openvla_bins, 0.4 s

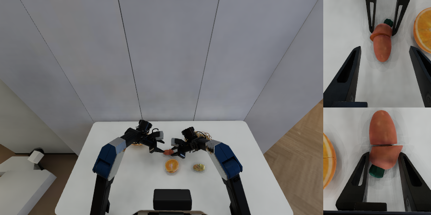R 71 286 892, -70 45 55, 9 -71 69, 36. L 6 240 846, 76 44 47, 2 71 -71, 60. Camera 863, -3 -70 -71

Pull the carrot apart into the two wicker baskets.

128 128 128 128 128 128 67 128 128 128 128 128 128 156
